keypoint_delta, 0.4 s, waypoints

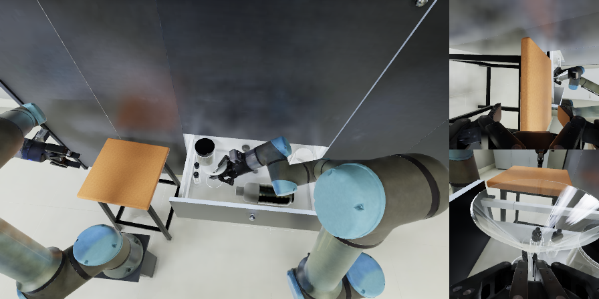R -22 854 424, -79 61 -7, -9 0 100, 8. L -540 798 452, 91 42 -4, 42 -91 -7, 88. Camera 1160, 2 84 54, 100 -3 0

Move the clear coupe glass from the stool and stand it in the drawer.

R500528505500500507501500492 L500500500500501500500501500
